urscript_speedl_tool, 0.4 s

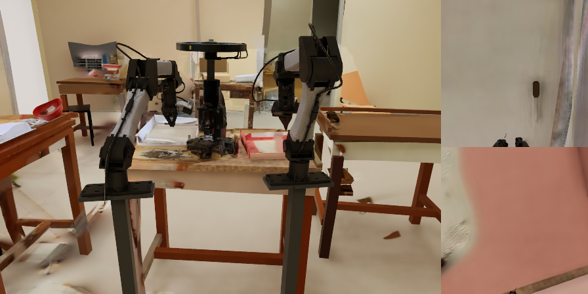R 251 297 1145, 12 95 30, 95 -1 -32, 0. L -216 331 1333, 2 99 11, 0 11 -99, 7. Camera 413, 0 31 95, 100 0 0

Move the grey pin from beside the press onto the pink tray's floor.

speedl(in_tool([0.067, 0.091, 0.005, -0.04, -0.04, 0.06]), a=5) # right
rq_move(255) # right
speedl(in_tool([-0.005, 0.002, -0.022, 0.02, 0.00, 0.00]), a=5) # left
rq_move(237) # left
